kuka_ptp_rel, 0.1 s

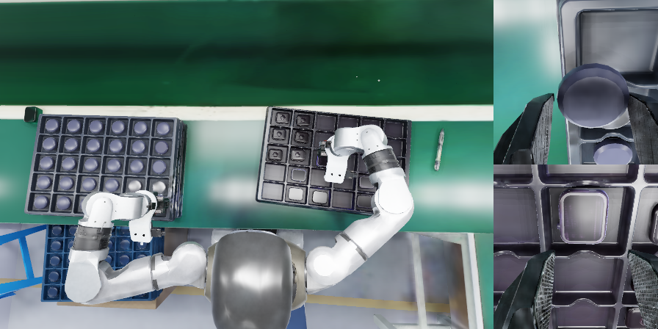R joints -85 -65 84 28 -20 -68 56, 276 -207 74, -3 1 -100, 10 99 0, 41. L joints -96 121 -85 -19 28 -85 -47, 123 271 134, 3 0 -100, 5 100 0, 41. Camera 141 -2 838, 13 5 -99, 2 -100 -4

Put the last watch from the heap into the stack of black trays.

R: GRIP(41.4)
L: PTP_REL {A1 -0.67, A2 0.06, A3 -0.40, A4 0.69, A5 1.34, A6 -0.73, A7 1.09}
L: GRIP(33.6)
